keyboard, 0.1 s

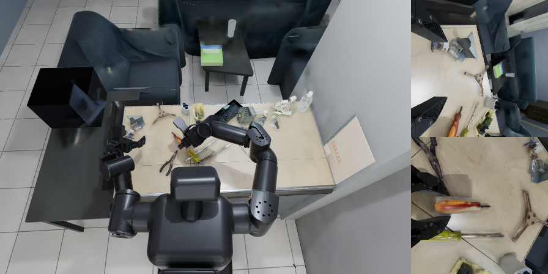R -95 1237 620, -27 92 28, 73 0 69, 42. L -350 1146 631, 24 59 77, 95 0 -30, 103. Camera 1260, 2 88 47, 100 -2 0

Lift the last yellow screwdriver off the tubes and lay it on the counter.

R> r8 s1
